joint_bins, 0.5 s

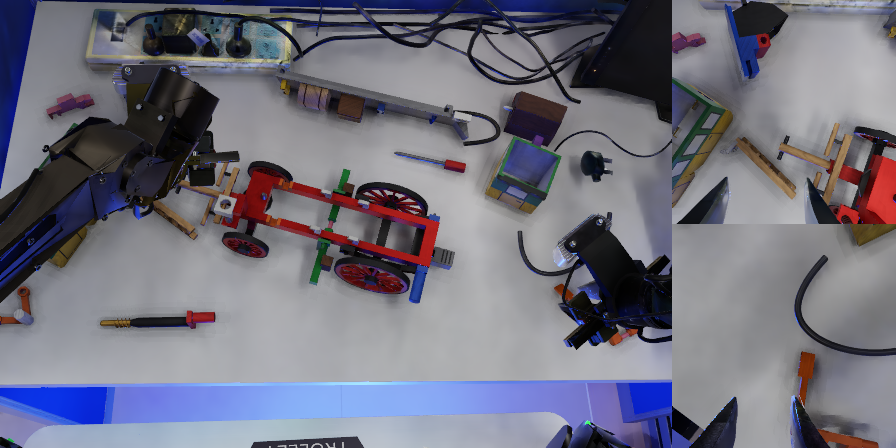R joints -30 68 41 -53 -23 -63, 209 -346 78, 30 26 -92, 59 -81 -4, 33. L joints -32 93 77 -47 -22 -29, 368 158 158, 52 10 -85, 7 -99 -8, 46. Camera -4 10 856, 38 -7 -92, -4 -100 6

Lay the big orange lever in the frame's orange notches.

110 126 131 124 150 140 100 170 143 137 143 146 140 134
